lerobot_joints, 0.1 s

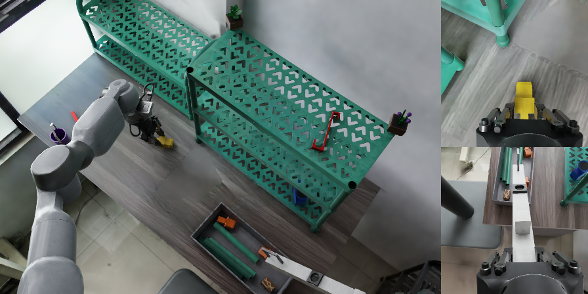R joints 52 18 -83 98 27 -21 -81, 430 -285 306, -3 31 -95, 100 8 0, 34. L joints 7 -41 32 -30 -5 -5 66, 533 521 20, 17 -29 -94, -90 -43 -2, 32. Camera 155 -40 1320, 34 27 -90, 62 -79 0
{"right_j1.pos": 51.7, "right_j2.pos": 17.9, "right_j3.pos": -83.3, "right_j4.pos": 98.3, "right_j5.pos": 26.8, "right_j6.pos": -20.8, "right_j7.pos": -81.5, "right_grip.pos": 38, "left_j1.pos": 7.3, "left_j2.pos": -41.2, "left_j3.pos": 31.8, "left_j4.pos": -29.9, "left_j5.pos": -5.0, "left_j6.pos": -5.2, "left_j7.pos": 66.3, "left_grip.pos": 36}

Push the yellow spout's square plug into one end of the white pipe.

{"right_j1.pos": 51.7, "right_j2.pos": 17.9, "right_j3.pos": -83.3, "right_j4.pos": 98.3, "right_j5.pos": 26.8, "right_j6.pos": -20.8, "right_j7.pos": -81.5, "right_grip.pos": 0, "left_j1.pos": 7.3, "left_j2.pos": -41.2, "left_j3.pos": 31.8, "left_j4.pos": -29.8, "left_j5.pos": -5.1, "left_j6.pos": -5.3, "left_j7.pos": 66.3, "left_grip.pos": 0}
